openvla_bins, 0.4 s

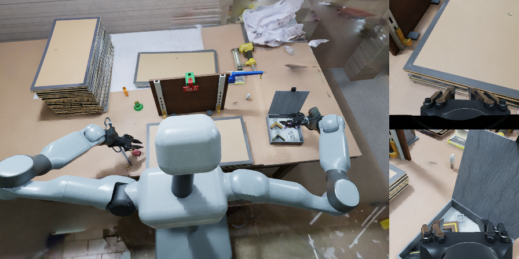R 519 -62 1286, -34 -13 93, 80 -57 21, 67. L -296 87 1239, 59 19 78, 34 82 -45, 27. Camera 1215, -1 -47 -88

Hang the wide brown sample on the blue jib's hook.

126 142 136 108 129 113 194 128 128 128 128 128 128 76
